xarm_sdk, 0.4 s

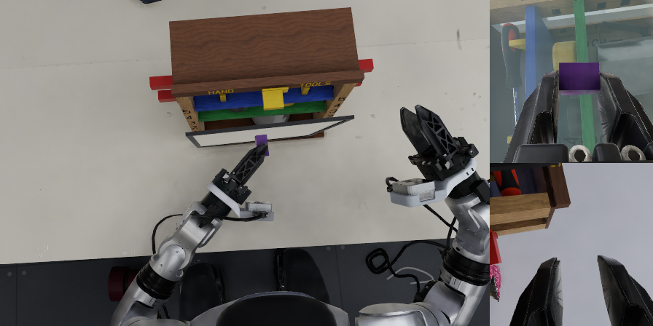R 282 -211 280, 78 54 31, -25 -18 95, 30. L 277 -11 138, 72 -69 8, 15 4 -99, 26. Camera 138 26 831, 17 -1 -99, -8 -100 0
right.set_servo_cartesian([281.5, -211.4, 280.2, 71.8, -0.2, 125.0])
right.set_gripper_position(302)
left.set_servo_cartesian([277.3, -11.1, 138.1, -85.1, 7.9, -132.9])
left.set_gripper_position(263)

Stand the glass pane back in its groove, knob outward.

right.set_servo_cartesian([281.5, -211.3, 280.3, 71.8, -0.2, 125.0])
right.set_gripper_position(295)
left.set_servo_cartesian([274.2, -17.1, 148.3, -82.9, 6.8, -133.6])
left.set_gripper_position(0)
